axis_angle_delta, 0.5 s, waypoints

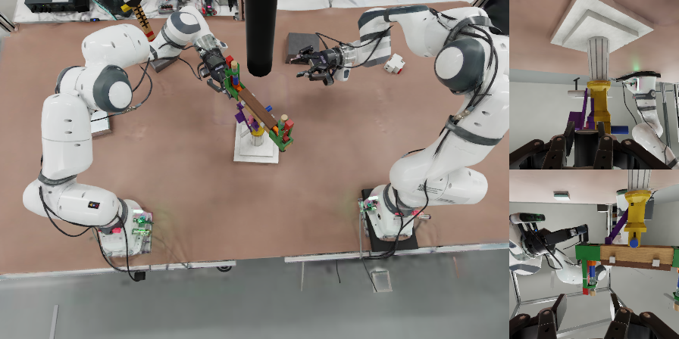R 460 -172 294, -30 94 15, -95 -30 -3, 54. L 414 59 220, -85 -44 -28, 46 -89 0, 28. Camera -177 11 1164, 29 -1 -96, -6 -100 0

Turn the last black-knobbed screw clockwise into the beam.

right position: 0.0 0.0 0.0; rotation: 0.60 -0.80 0.07 0.2; gripper: 5.4
left position: -0.1 0.0 0.0; rotation: -0.02 0.01 1.00 19.0; gripper: 0.0
